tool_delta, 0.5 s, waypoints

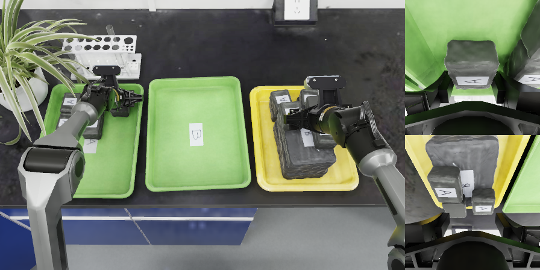R 257 703 431, -1 82 58, -100 0 -2, 81. L -256 866 597, 0 83 56, -100 0 0, 53. Camera 896, -1 88 48, 100 1 0

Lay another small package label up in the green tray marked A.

R531451490499500500501 L496500498500500500509
